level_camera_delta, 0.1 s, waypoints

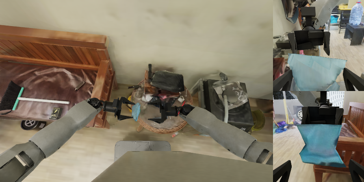R 80 773 177, -100 2 -1, -1 0 100, 88. L -22 745 175, 98 9 -15, -15 0 -99, 76. Base. Head 0 68. Camera 1115, 0 93 37, 100 0 0

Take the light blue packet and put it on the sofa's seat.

R507501500501498502502 L489501503500497494485 B500500500
